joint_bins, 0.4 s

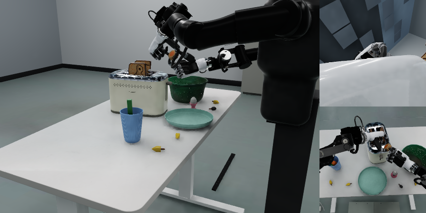R joints 34 -31 41 86 5 4 -4, 470 -70 210, 44 58 68, 71 24 -66, 39, tips -45 117 186, -46 176 203, -49 123 148, -68 130 137, -88 137 128. L joints -76 10 -35 -66 54 -28 37, 472 -61 218, -31 -78 -55, 95 -29 -13, 40, tips 36 106 189, 38 182 200, 43 125 148, 65 130 141, 85 134 133. Camera -102 1095 403, 46 -83 -31, -88 -48 0

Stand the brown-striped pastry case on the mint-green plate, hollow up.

128 128 128 128 128 128 128 0 128 128 128 128 128 128 128 128 128 128 128 128 128 128 128 128 128 128 130 129 127 125 178 128 128 128 128 128 128 128 128 128 128 128 128 128 128 128
